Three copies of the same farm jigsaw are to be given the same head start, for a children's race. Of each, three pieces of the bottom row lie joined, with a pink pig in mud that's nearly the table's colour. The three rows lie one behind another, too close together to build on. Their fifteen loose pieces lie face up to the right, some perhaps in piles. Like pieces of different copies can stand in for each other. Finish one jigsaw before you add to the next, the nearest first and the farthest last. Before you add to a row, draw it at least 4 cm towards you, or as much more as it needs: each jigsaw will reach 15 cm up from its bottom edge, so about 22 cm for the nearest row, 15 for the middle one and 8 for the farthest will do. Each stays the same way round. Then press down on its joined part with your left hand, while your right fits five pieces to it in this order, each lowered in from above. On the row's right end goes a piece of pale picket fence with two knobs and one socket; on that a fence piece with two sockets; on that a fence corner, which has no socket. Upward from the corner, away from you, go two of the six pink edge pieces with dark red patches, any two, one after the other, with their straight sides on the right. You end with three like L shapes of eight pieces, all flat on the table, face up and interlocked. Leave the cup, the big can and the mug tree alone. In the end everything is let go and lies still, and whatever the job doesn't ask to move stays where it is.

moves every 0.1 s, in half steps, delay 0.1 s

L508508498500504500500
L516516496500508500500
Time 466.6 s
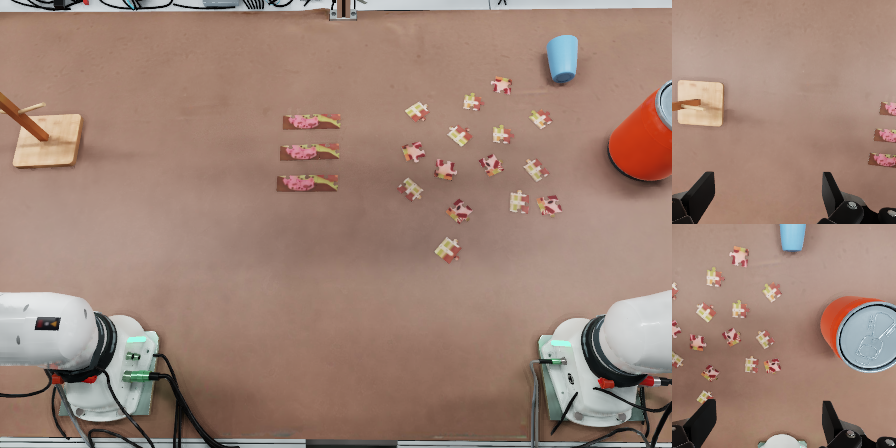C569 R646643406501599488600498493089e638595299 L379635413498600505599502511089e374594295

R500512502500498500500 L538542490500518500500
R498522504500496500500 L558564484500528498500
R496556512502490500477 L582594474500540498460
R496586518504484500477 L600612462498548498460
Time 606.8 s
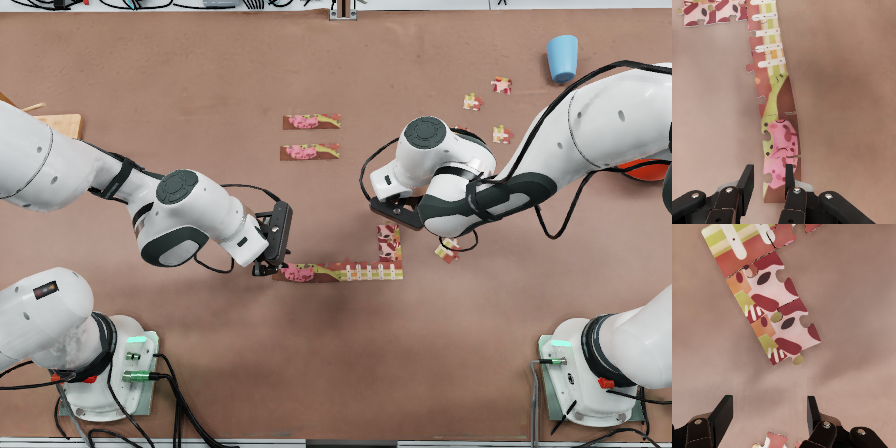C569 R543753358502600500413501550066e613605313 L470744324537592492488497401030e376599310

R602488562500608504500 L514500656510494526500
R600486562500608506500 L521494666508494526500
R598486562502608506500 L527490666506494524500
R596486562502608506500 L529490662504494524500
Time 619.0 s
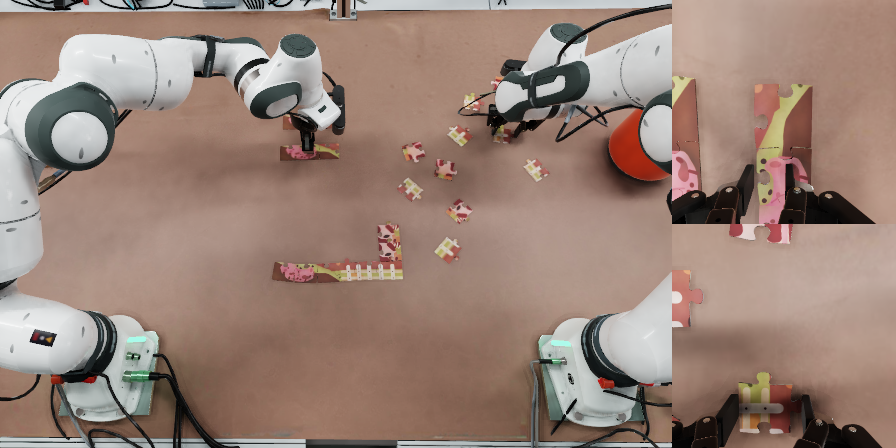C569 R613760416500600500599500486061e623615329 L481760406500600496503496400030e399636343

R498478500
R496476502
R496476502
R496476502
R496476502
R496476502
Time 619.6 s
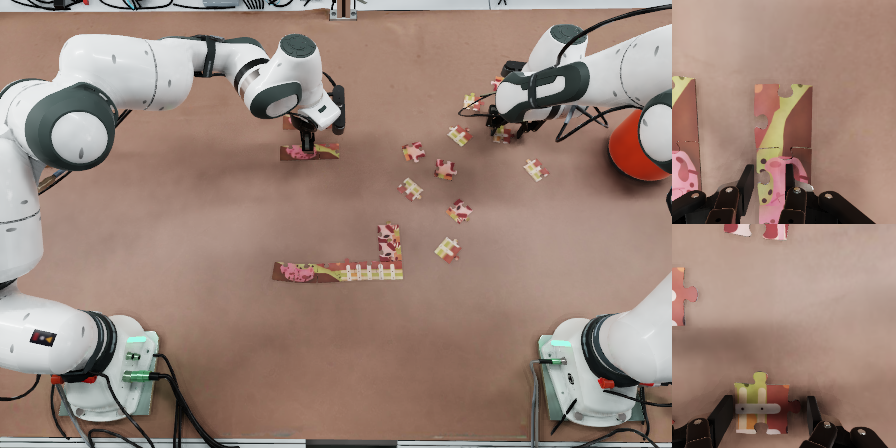C569 R613760416500600500599500486066e624615329 L481760406500600496503496400030e399636343

R496480500
R498488496
R500496494
R500502494
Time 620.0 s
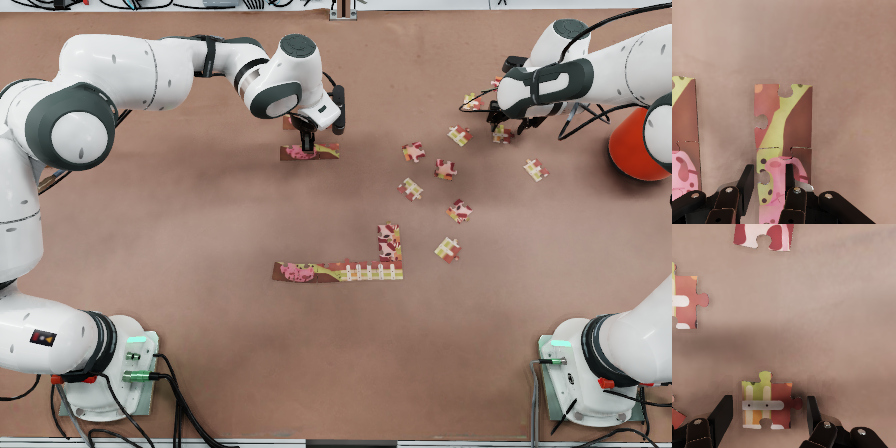C569 R612757416499600500599501486066e624613328 L481760406500600496503496400030e399636343

R500506494
R500504494
R500504498
hold
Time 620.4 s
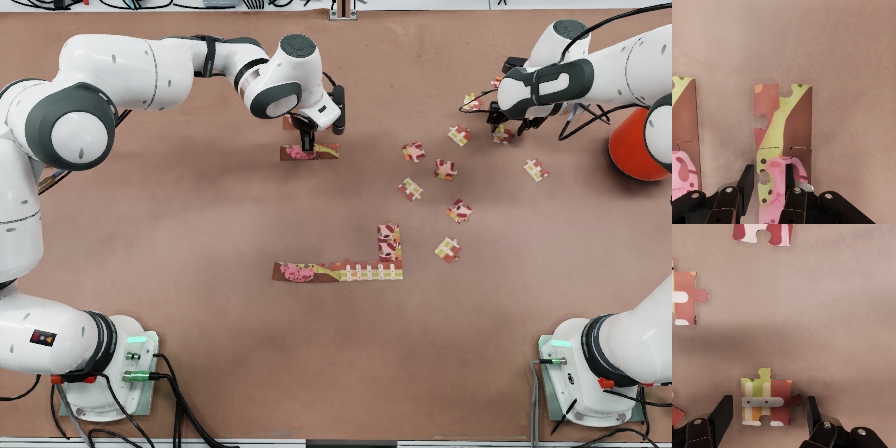C569 R612757416499600500599501486066e624613328 L481760406500600496503496400030e399636343

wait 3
R502504502
R504508502
R504512502
R504516504
R504518504
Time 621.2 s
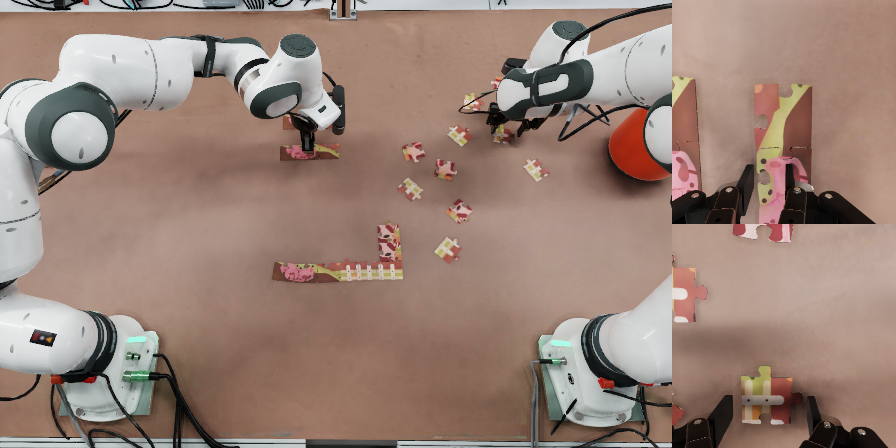C569 R612758415499600499599501486066e624613328 L481760406500600496503496400030e399636343

R502518506
R502518508
R502518508
R502516508
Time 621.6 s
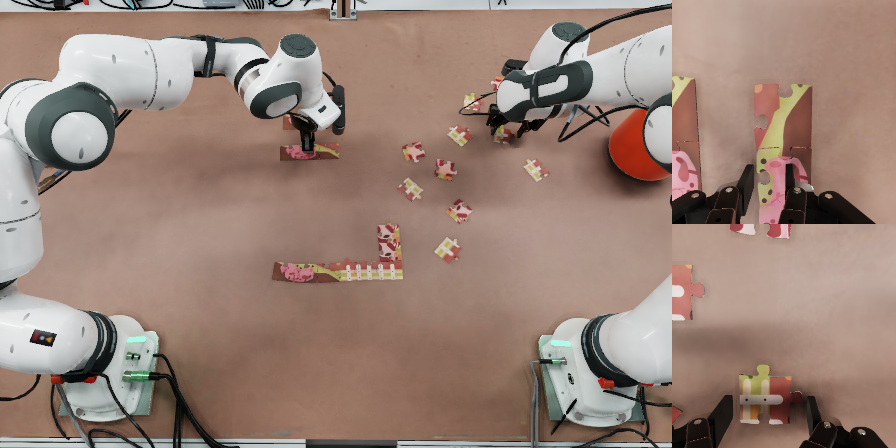C569 R612758415499600499599500486066e624613328 L481760406500600496503496400030e399636343

R502516510
R502514510
R502512510
R502512508
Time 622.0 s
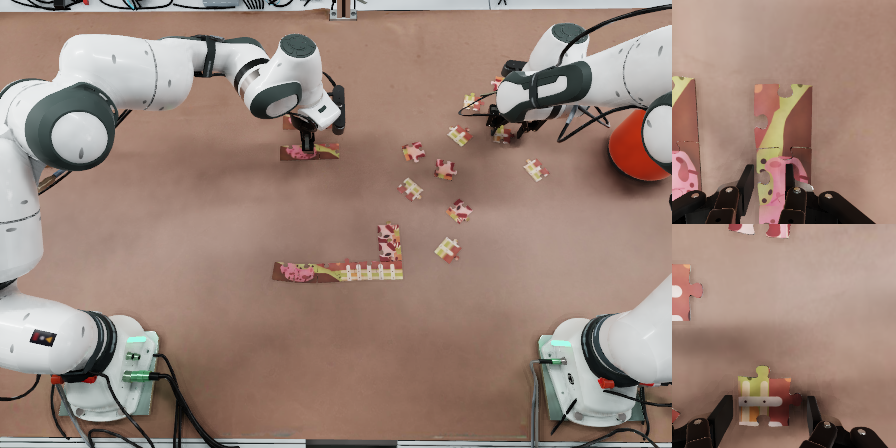C569 R613759415500600499599500486066e624614329 L481760406500600496503496400030e399636343

R500508508
R500504506
R500500506
R498498508
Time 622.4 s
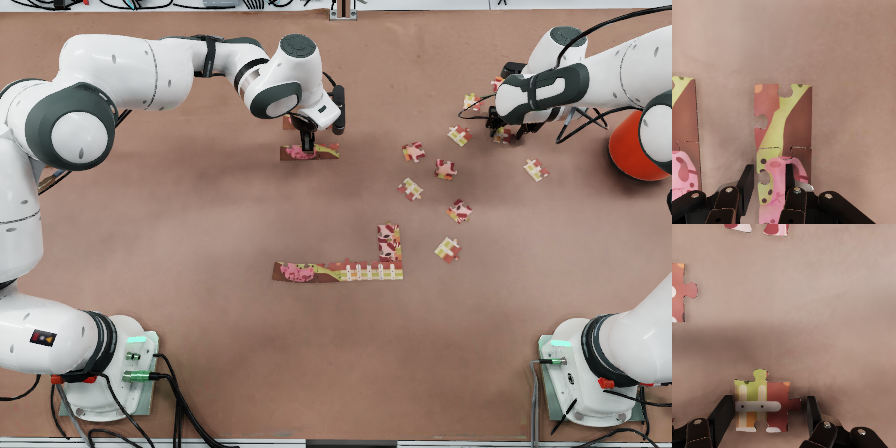C569 R613761415500600500599500486066e623615329 L481760406500600496503496400030e399636343

R498498506
R500498504
hold
hold
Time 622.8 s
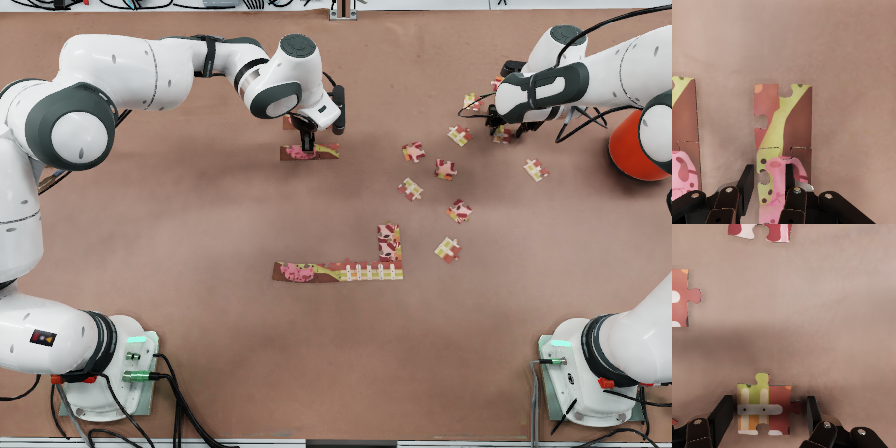C569 R613760416500600501599500486066e623615329 L481760406500600496503496400030e399636343

hold
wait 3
R500500498498502500477
R500500500500502500477
R500500500500502500478
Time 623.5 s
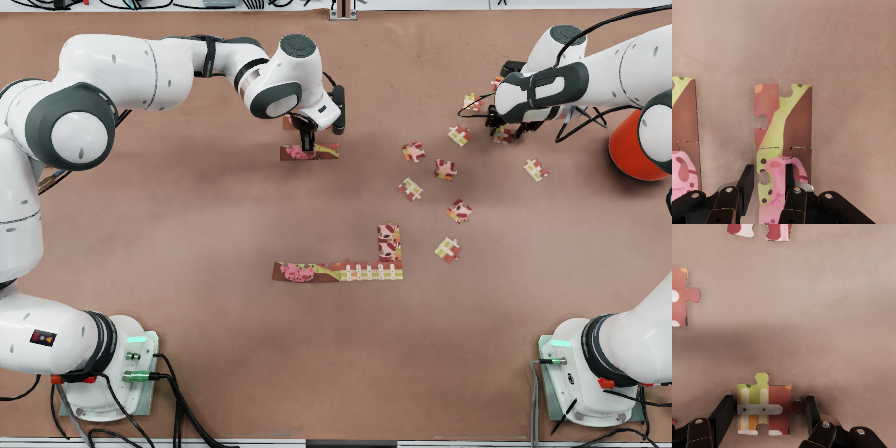C569 R613760416500600500599500486059e623615330 L481760406500600496503496400030e399636343

R502502496500502500489
R500502496500502500489
R500502498500502500489
hold
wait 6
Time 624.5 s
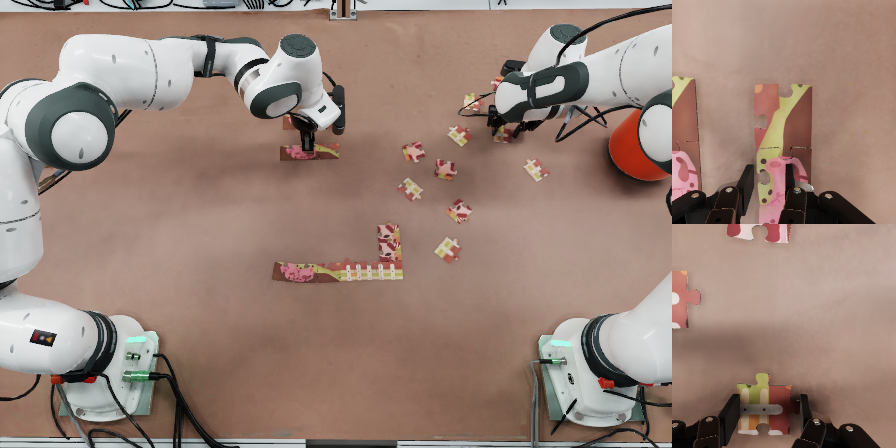C569 R613760416500600500599500485054e623615330 L481760406500600496503496400030e399636343

hold
R500498498 L500498498
R500496498 L500496498
R500490498 L498496494
R500484498 L498496490
R500476498 L494496486
R500470498 L492496480
R500464498 L488496474
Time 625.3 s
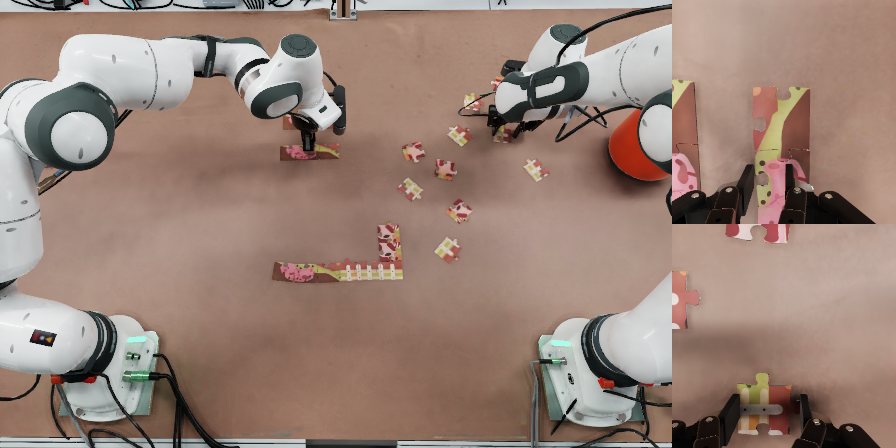C569 R613760416500600500599500485054e623615329 L482760405500600496502496400030e399636343

R500458498 L486494468502500500500
R498458498 L484492462
R498460498 L480492458504502500500
R496466496 L478492452
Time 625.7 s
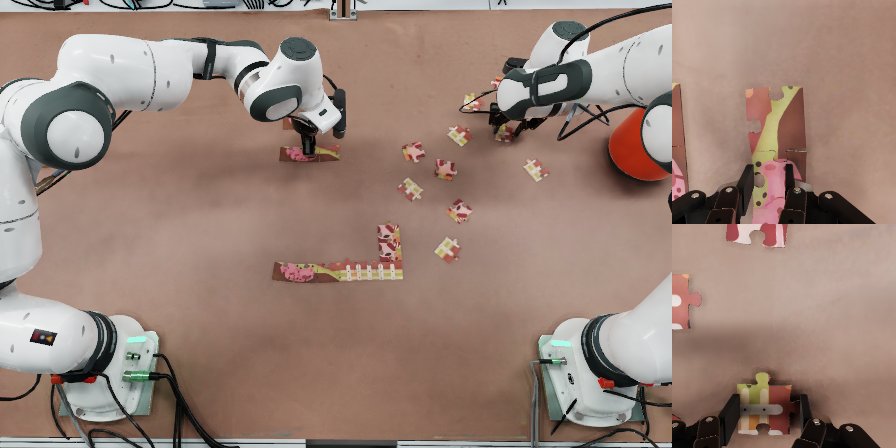C569 R613758416500600500599500484054e624614329 L482760402501600495501495400030e398635343

R498472496 L476490448
R498476496 L474490446504500502500
R498476494 L472490444
R498476494 L472488444
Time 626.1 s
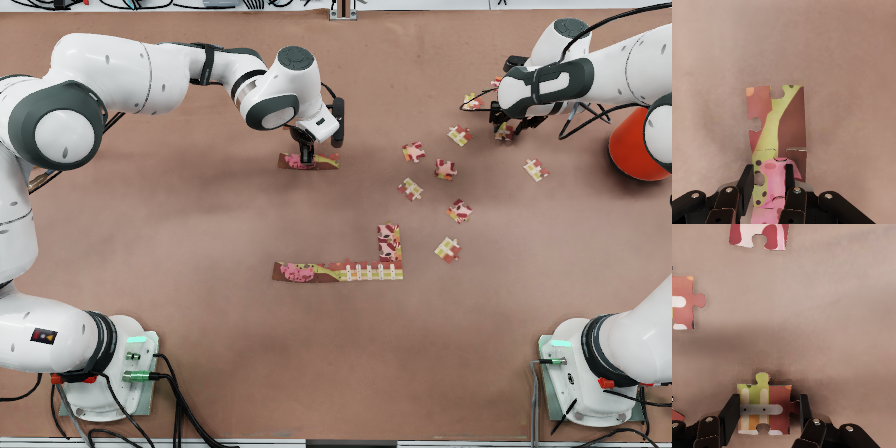C569 R613757416499600500599501484054e624613328 L481760396501600494499494400030e397631341

R498478496 L470488444506500502500
R498484494 L470488444
R500492494 L470488446
R502500492 L470488446506500502500
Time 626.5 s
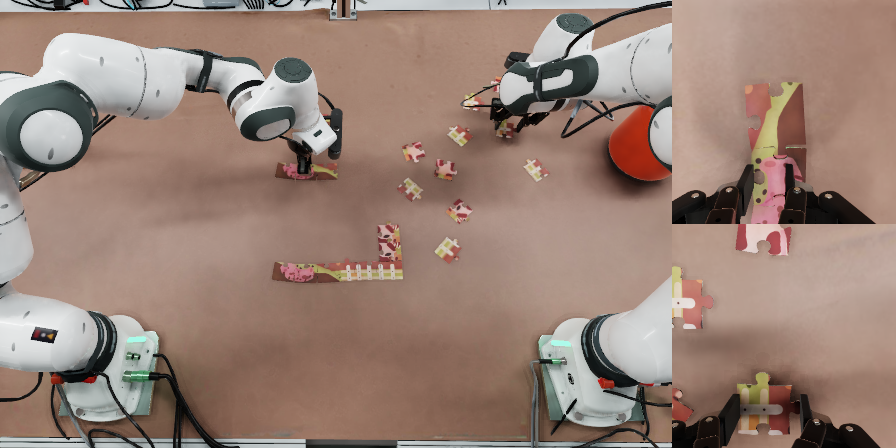C569 R612754416499600500599501484054e624612327 L480760388501600494497494400030e395628339

R502504494 L470488446
R502504498 L470488446
R502502502 L470488446
R502502504 L470486450506498502500
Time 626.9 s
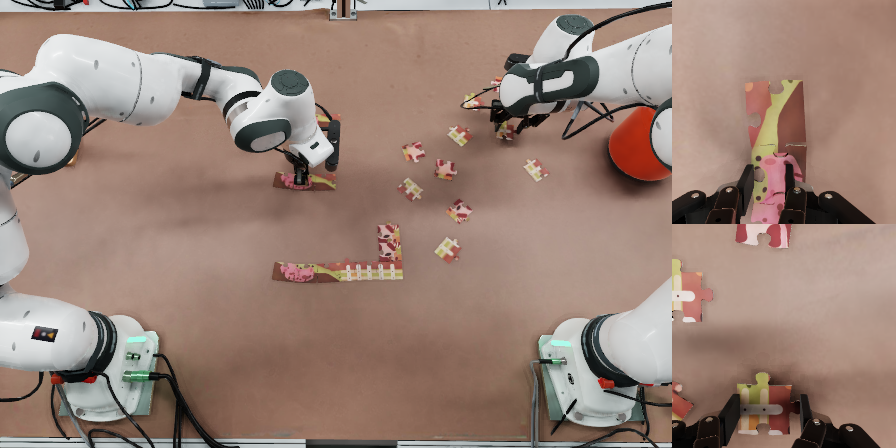C569 R612754415499600499599501485054e624611326 L478760381500600494496494400030e394624337

R502502506 L470486452
R502502506 L472486456506500500500
R500502506 L472488460506500500500
R500502504 L474488472506498500500
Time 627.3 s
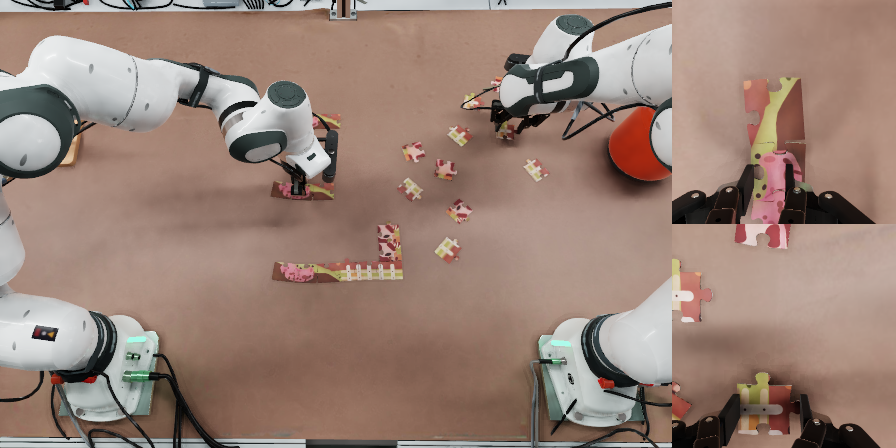C569 R613754415500600500599500485054e624611326 L477760374500600494494494400030e394621335

R500502504 L476490476506496500500
L478490478506496500500
L480490480506496500500
L480490480506496502500
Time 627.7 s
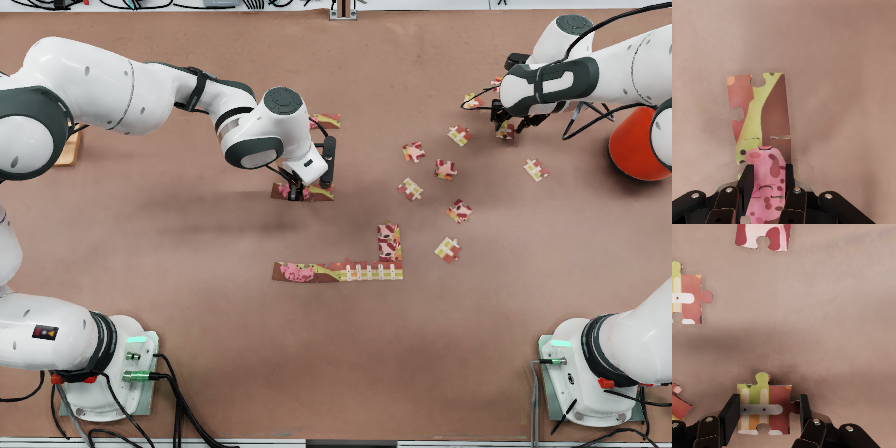C569 R613754416500600500599500485054e624611326 L476760371500600493493494400030e393619333

L480490478506496502500
L480490480506496500500
L480490482506496500500
L480490486506496500500
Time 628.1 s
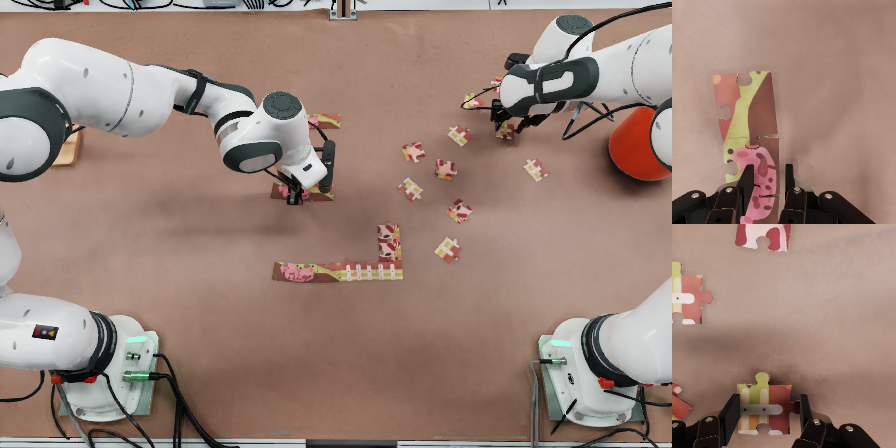C569 R613754416500600500599500485054e624611326 L475760369500600493493493400030e393618333

L480492490506496500500
L482492492506496500500
L484492494506496500500
L484490496506496502500
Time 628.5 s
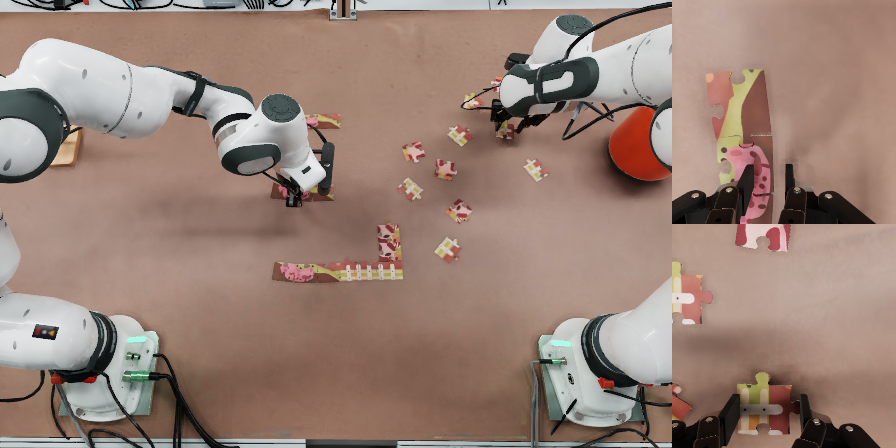C569 R613754416500600500599500485054e624611326 L475760367500600493493494400030e392618332

L484490496506496502500
L484490496506496502500
L488492498
L492494502
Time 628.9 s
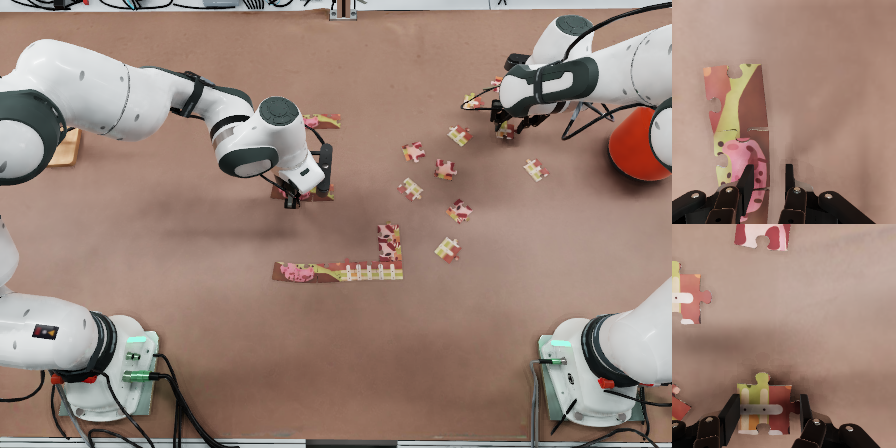C569 R613754415500600500599500485054e624612326 L473759367500600495494495400030e392616331

L498498504
L500502506
L502504504
L504506504
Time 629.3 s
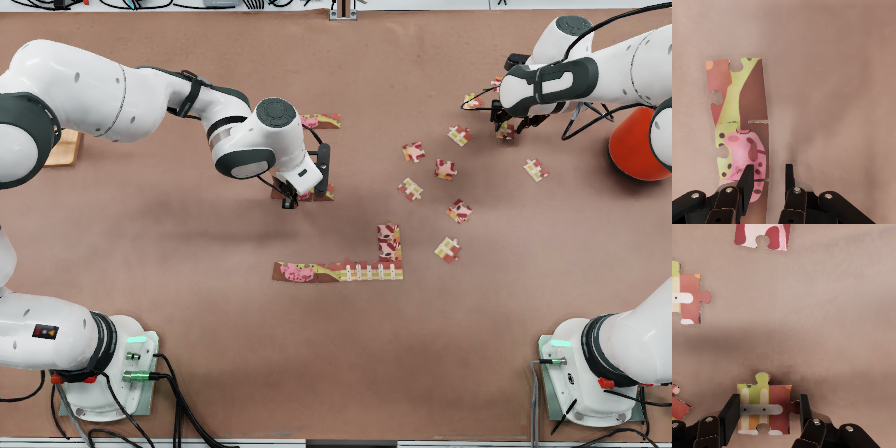C569 R613754415500600500599500485054e624612326 L472758367499600497495497400030e392615329

L504506502
L506504500
L506504500
L506504500
L506504500
L506500500
L506494500
L506486500
L506480500
L506474500
L506470502
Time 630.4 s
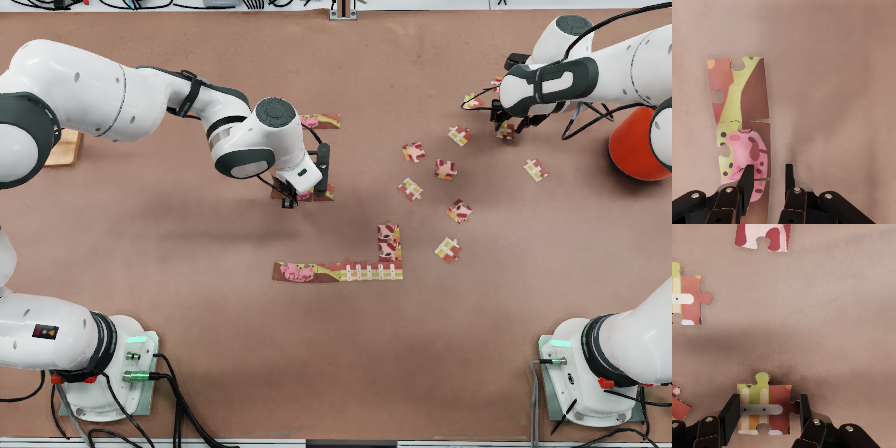C569 R613754416500600500599500485054e624612326 L472758367500600497495497400030e392615329

L508472514
L510476528
L516480548
L524486564
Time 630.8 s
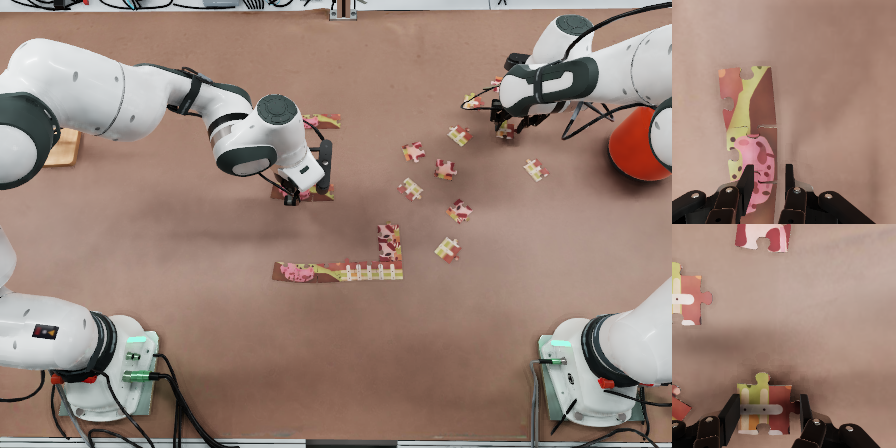C569 R613754416500600500599500485054e624612326 L474756369500600498495498400030e392615329

L526494560
L526506550492502500500
L520516528492502500500
L516518512492502500500
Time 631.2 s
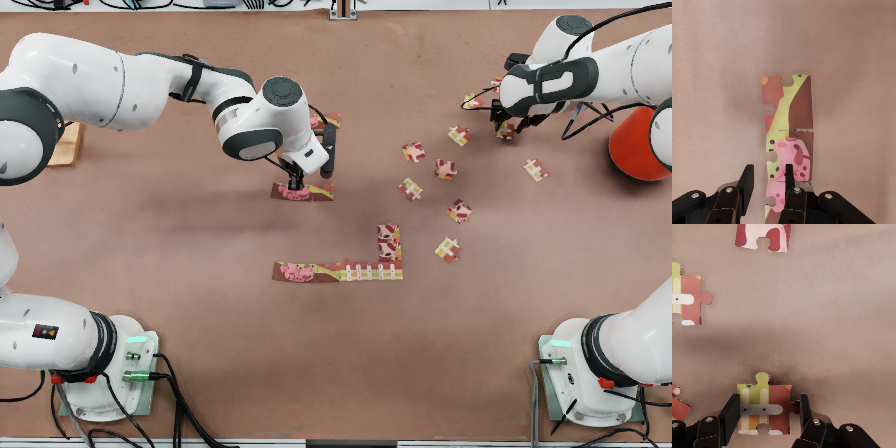C569 R613754416500600500599500485054e624612326 L476753378500600500496500400030e392617331

L510514504492504502500
L508508502494504502500
L506502502
L504500504
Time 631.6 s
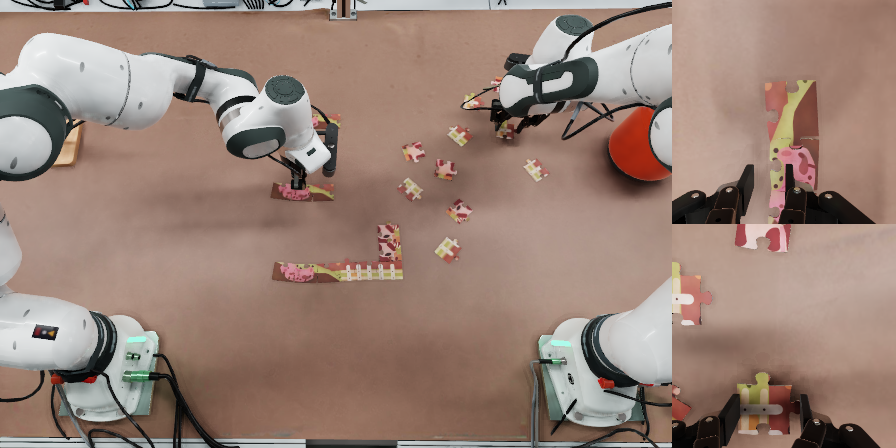C569 R613754416500600500599500485054e624612326 L477755378501600498495498400030e393619333

L504500504
L504500502
L504502500
L504504498
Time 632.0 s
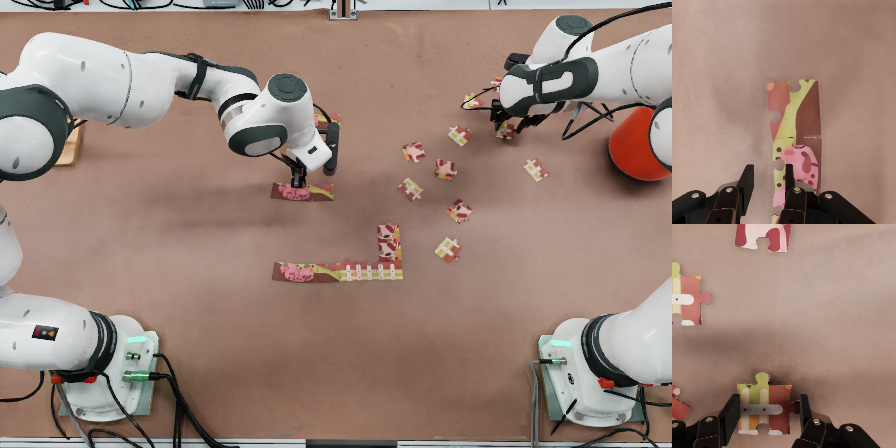C569 R613754416500600500599500485054e624612326 L477755379499600498494498400030e393619333

L502502496
hold
hold
hold
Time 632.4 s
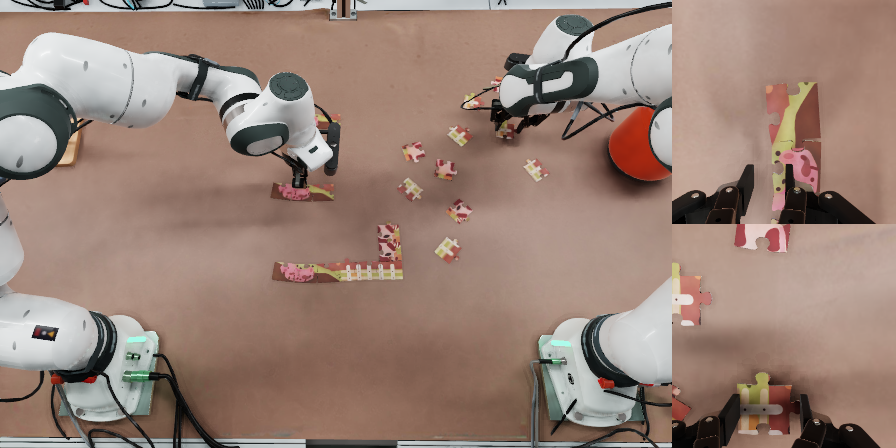C569 R613754416500600500599500485054e624612326 L478756379500600496494496400030e393620334

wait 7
L498506496
L498512494
L498516492
L498520488
L498524484
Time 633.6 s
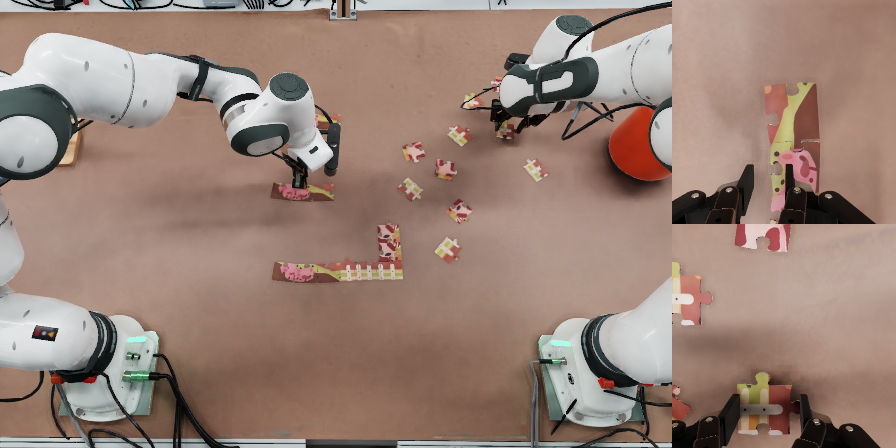C569 R613754416500600500599500485054e624612326 L478756378499600496494496400030e394620334

L498522484
L498522484
L498520486
L500520490
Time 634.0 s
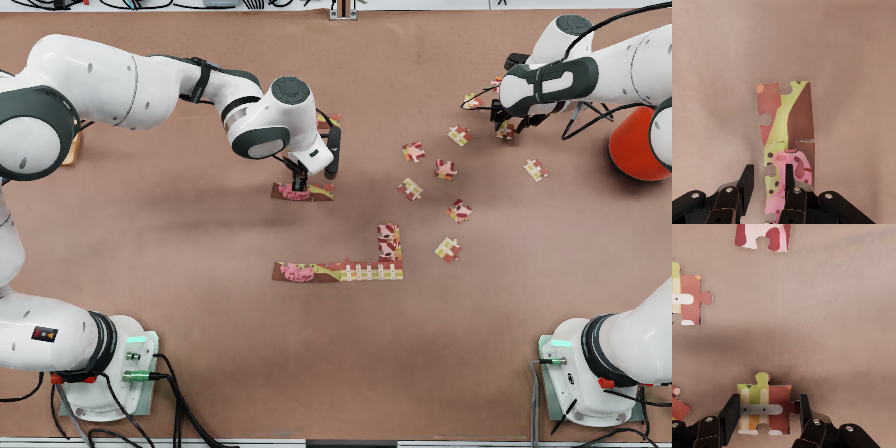C569 R613754416500600500599500485054e624612326 L478757377499600495493495400030e394620334

L500518492
L500518492
L502518492
L502518494
L502516494
L502516494
L502516494
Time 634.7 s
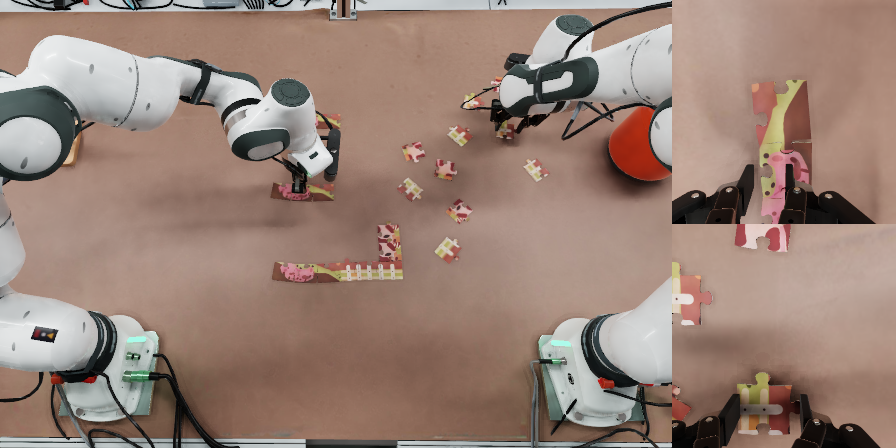C569 R613754416500600500599500485054e624612326 L477758376498600495493495400030e395621334

L502516496
L500514496
L498510500
L498504502
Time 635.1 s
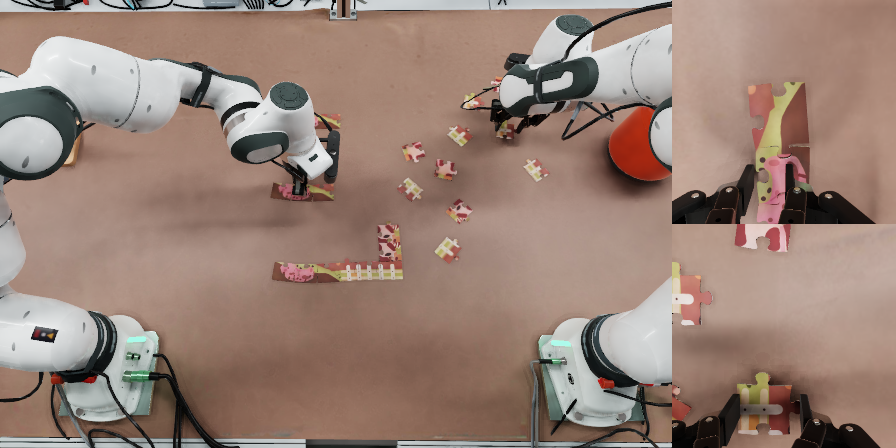C569 R613754416500600500599500485054e624612326 L478760375500600495494495400030e395621334

hold
hold
hold
hold
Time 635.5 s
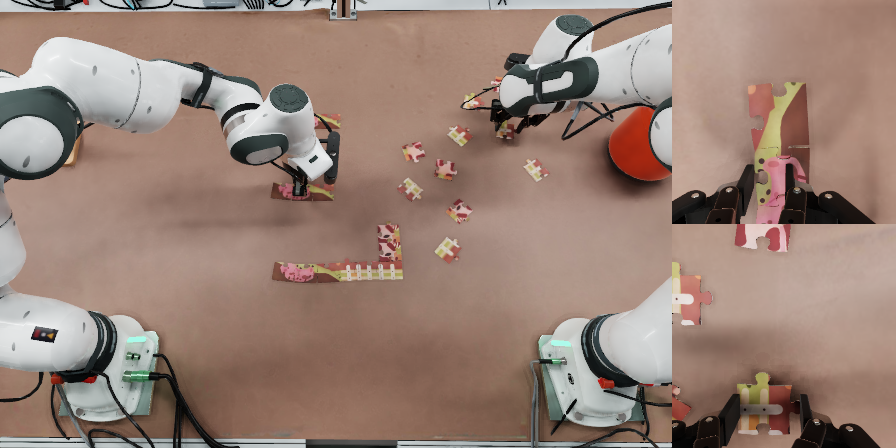C569 R613754416500600500599500485054e624612326 L478760375500600496494496400030e395621335

L498498500
L498498498
L498498494
L498498492
L500496486
L500496480
L500496474
L498496466
L498496462
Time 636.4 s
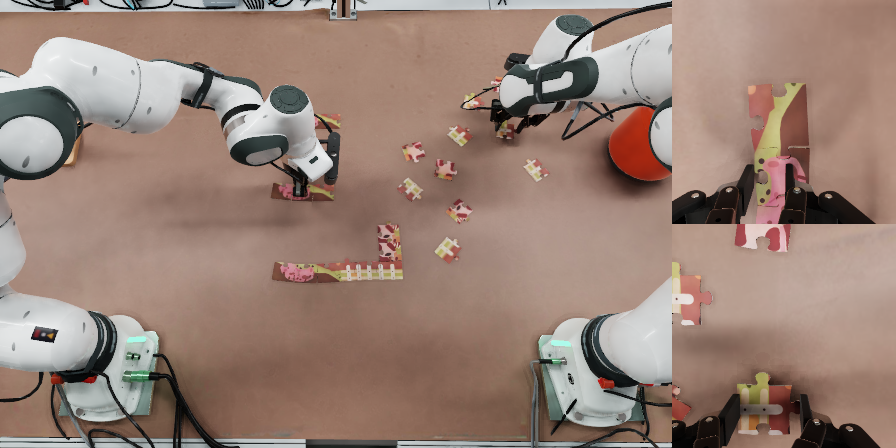C569 R613754416500600500599500485054e624612326 L478760375500600497494497400030e395621334

L496496460
L494496464
L492496466
L492496468
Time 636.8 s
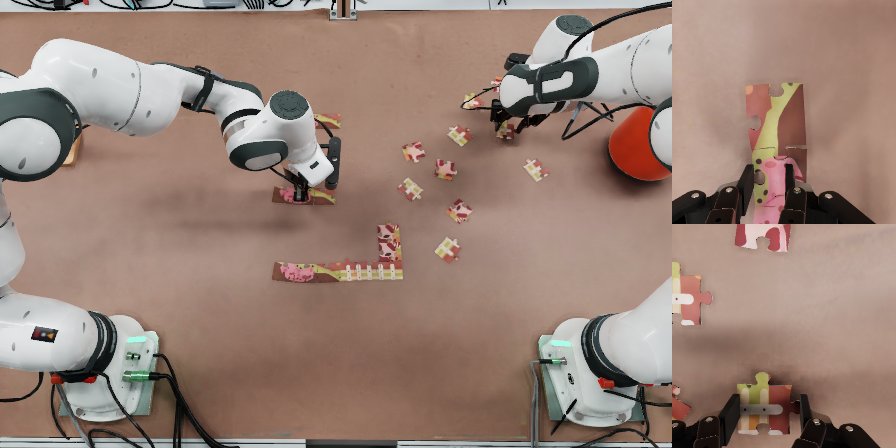C569 R613754416500600500599500485054e624612326 L479760372501600496494496400030e395620334

L492496470
L492498472
L492498474
L492498476
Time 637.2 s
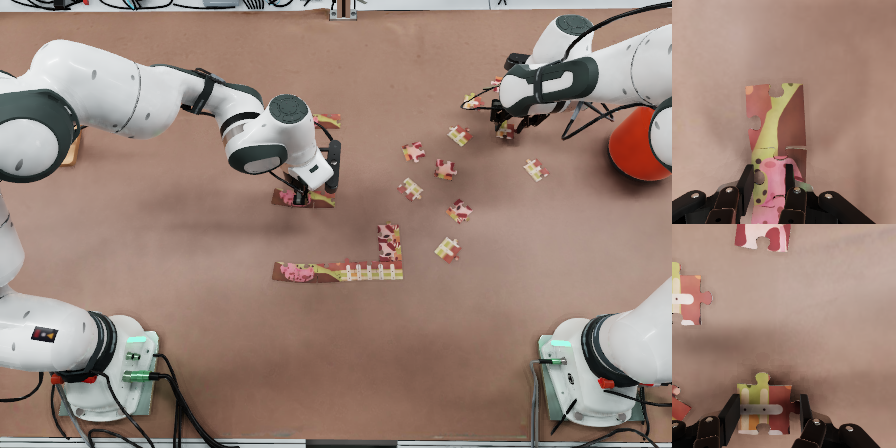C569 R613754416500600500599500485054e624612326 L479760370501600496494496400030e395620333

L492498480
L492498480
L492498482
L492496482
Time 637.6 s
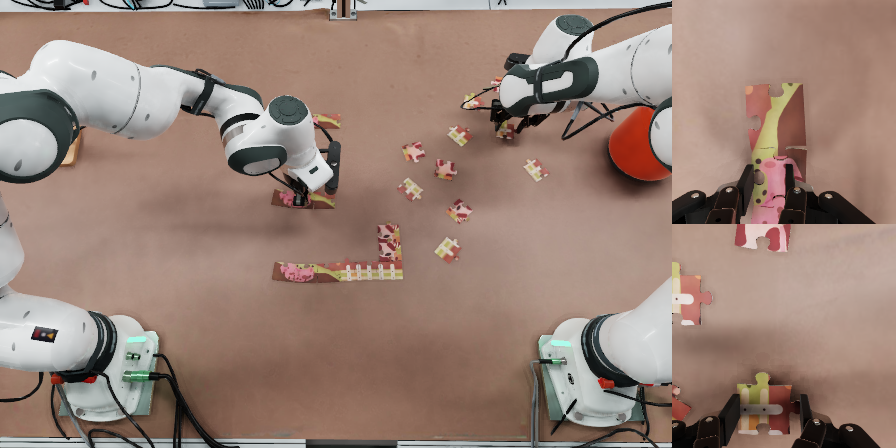C569 R613754416500600500599500485054e624612326 L479760369501600496494496400030e395619333

L492498484
L494498488
L496498496
hold
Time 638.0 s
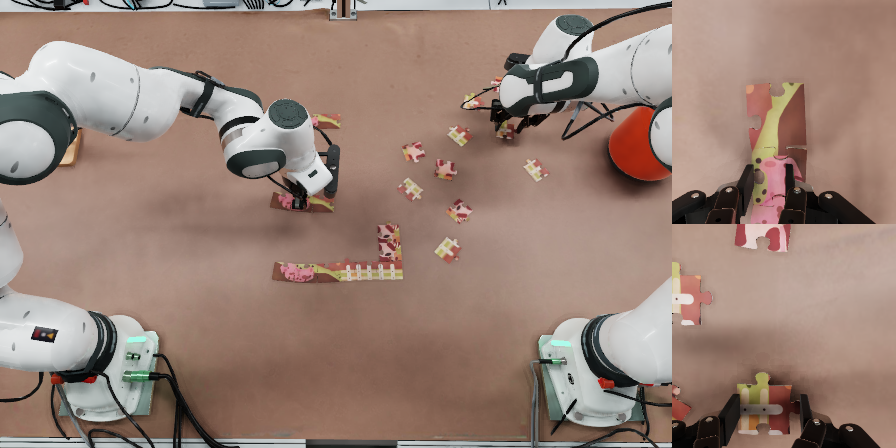C569 R613754416500600500599500485054e624612326 L478760367500600496494496400030e395618332

hold
L500496502
L500496502
L500496502
L500496502
L500496502
L500496502
L500498502
hold
L500490502
R500498500 L500480502
L500468502
R500496500 L500458500
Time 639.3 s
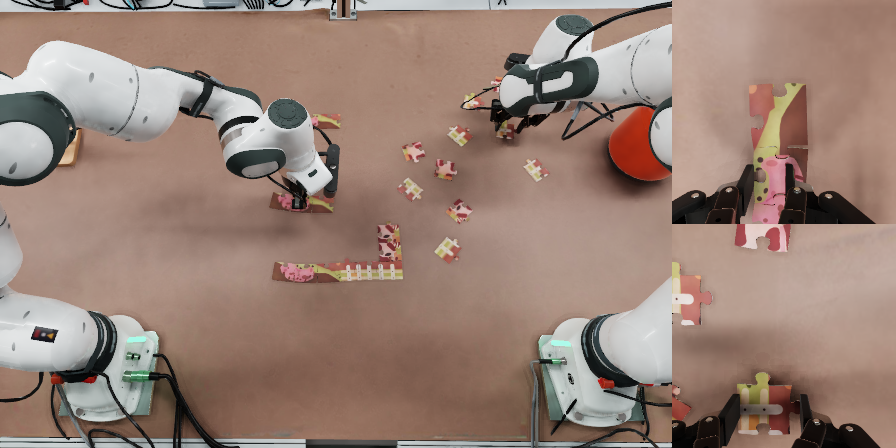C569 R613754416500600500599500485054e624612326 L478759367500600496495496400030e394618331

R490496496500494500490 L496456498500502498482
R480494490500490500490 L494458496498502498482
R452496476500476500490 L484472496498504494482
R428494464500464498490 L478484496498504490500
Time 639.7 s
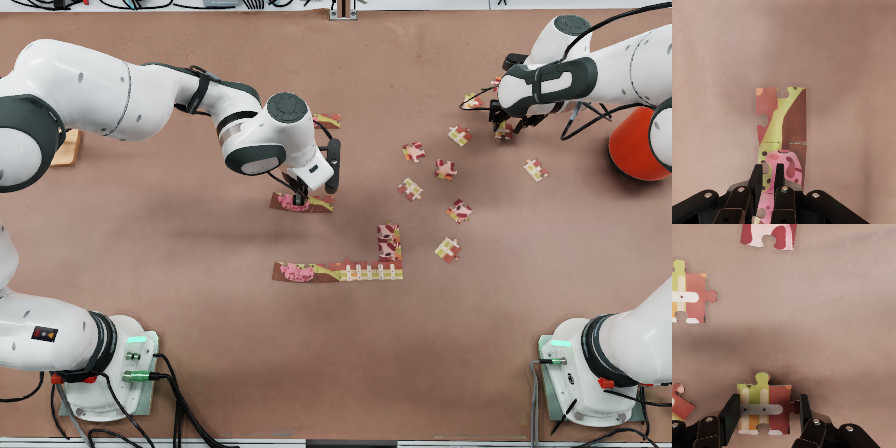C569 R611754415499600500599501487054e624612326 L478754367500600498496498400014e393615329

R396494446500450498490 L474492496498506484500
R376494430500440498490 L476496494498506478500
R364492418500432498490 L474498494498506476500
R362490412502430498490 L474496494500506476500
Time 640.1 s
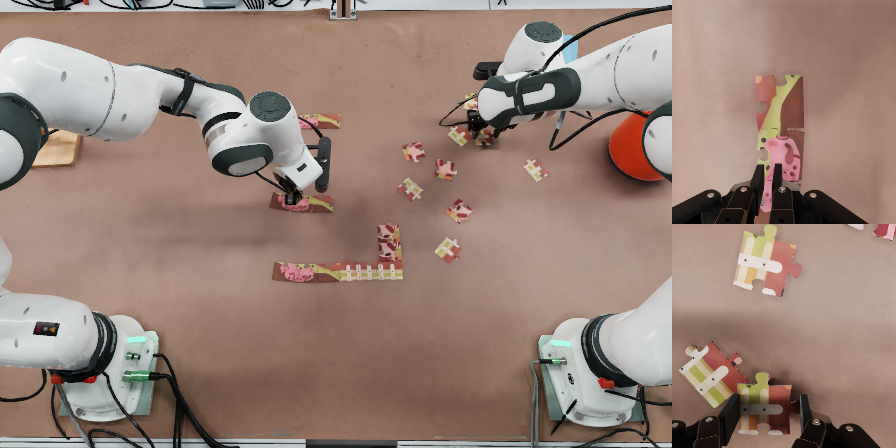C569 R594755410499600499600501510054e620612325 L475753367506600497495498400012e389612327

R366488412502428500490 L474494494500506476500
R368488414502428500490 L476490494500506476500
R372490418504428500490 L478488494500506474500
R372492420504428498490 L480488494502506474500
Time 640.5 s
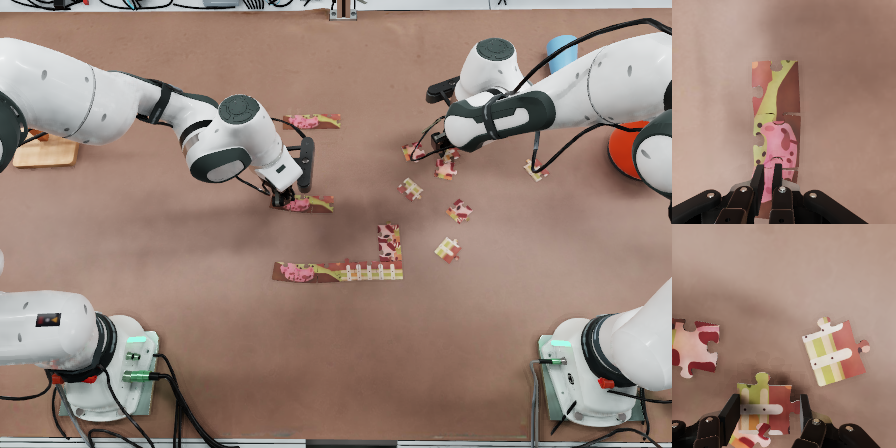C569 R571754399499600498590501544054e615611322 L470753366517599497494498400012e383611327

R370494422504428498490 L480488496502506474500
R368494424502428500490 L480488496502504476500
R364496428502428500490 L486490496502504478500
R362498434502428498490 L490492498502504478500
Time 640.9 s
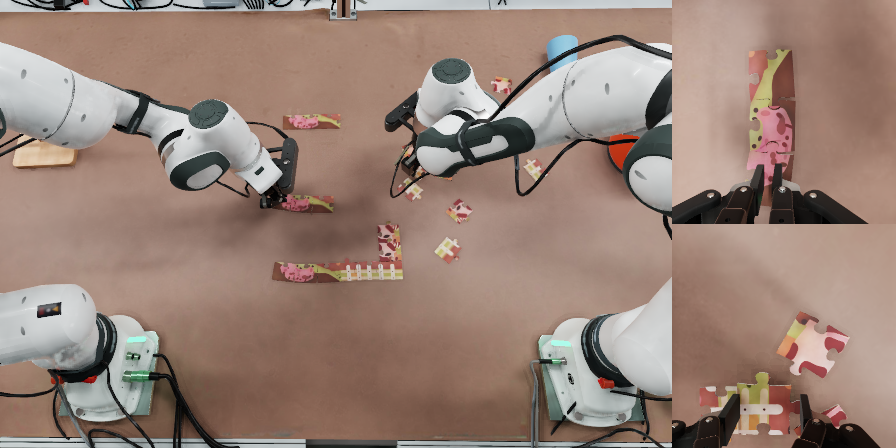C569 R550753386499600499569501572054e609611319 L465754365527596497493499400012e376610327

R358504438502428498490 L500500500502504482500
R354510440500428498490 L508506500500504484500
R352514440500430498490 L516512502500506486500
R352516442500430500490 L520518504500506488500
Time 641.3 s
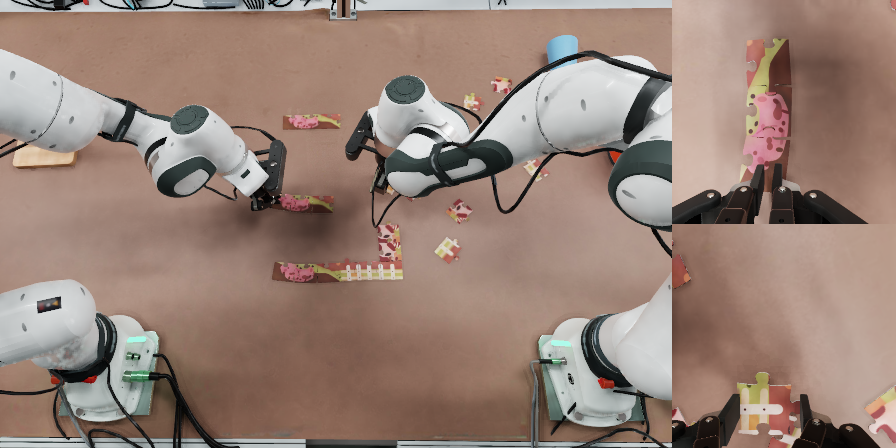C569 R528751375500600500540500592054e603613318 L462754365531595498493500400012e373610328

R366518448500436500490 L522518506500506490500
R378518454500442500490 L526518506500504490500
R410518470500456498490 L528512506502506490500
R434518480500466498490 L530506506502506490500
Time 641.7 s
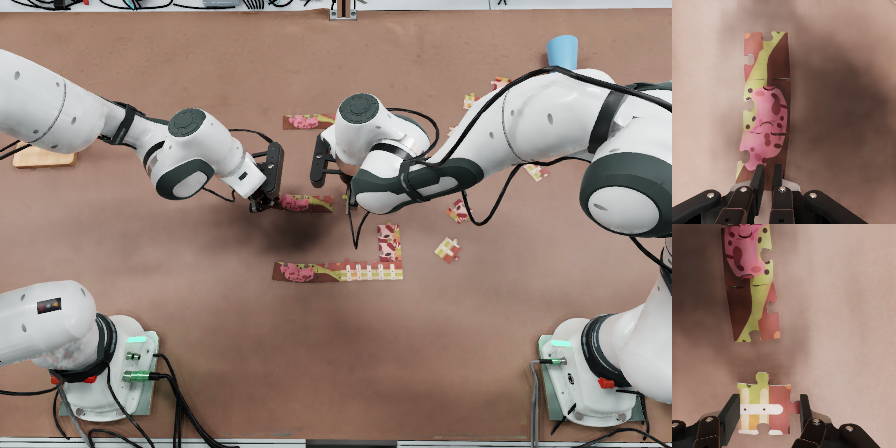C569 R509752366499600500511500599054e596619319 L461757364532595497493499400012e373611329

R462522492500478498490 L528502508502506492500
R480526498500486498490 L526502508502506492500
R490530500500490498490 L526502508502506492500
R494530500500492500490 L524502508502506492500
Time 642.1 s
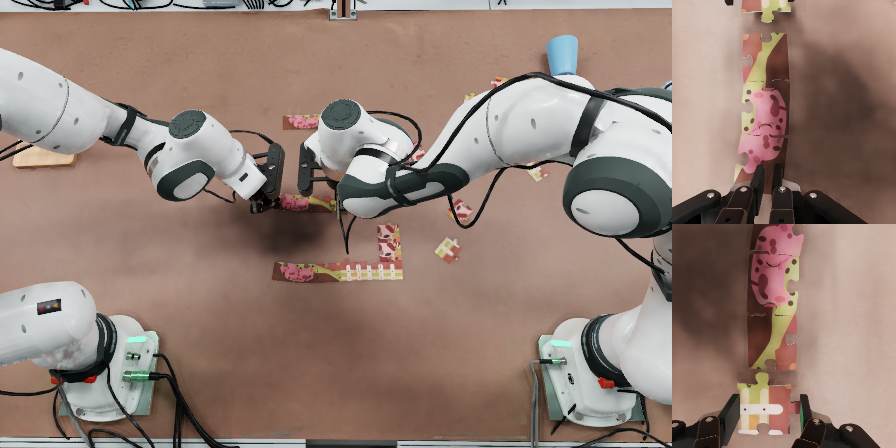C569 R503754365500600499502501600054e592622320 L461757364533594497493499400012e373612329

R494526498500494500490 L522502508500506494500
R492522500502494500490 L518504508500504494500
R492516502502494500490 L514502510
R492514502502494500490 L508500508
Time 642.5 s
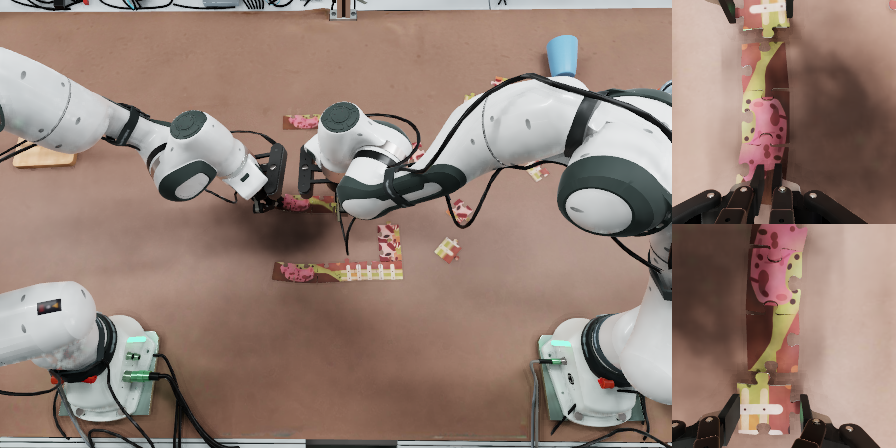C569 R503756365500600499501501600054e592624320 L464757365535593497491500400012e373613331

R492512502502494502490 L502500504
R492512500502494500490 L498498502
R492512500502494500490 L494496500
R492510500 L494496500
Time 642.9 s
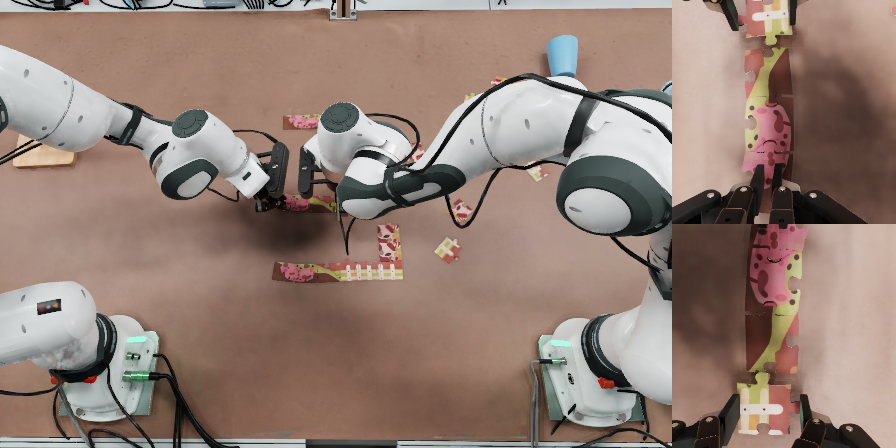C569 R503756365501600499500501600054e591624321 L465758365537593496491500400012e372615333

R492508500 L494496500
R494504500 L494496500
L494496500
L494496500
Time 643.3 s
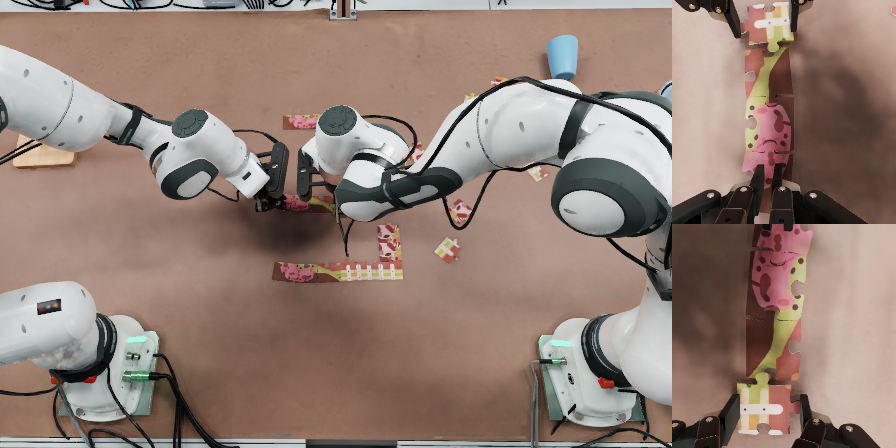C569 R502758364500600499498501600054e590625321 L465758365537593496491500400012e372615333

L494496498
L496496498
L496496496
L498496496
L498496496
L496498496
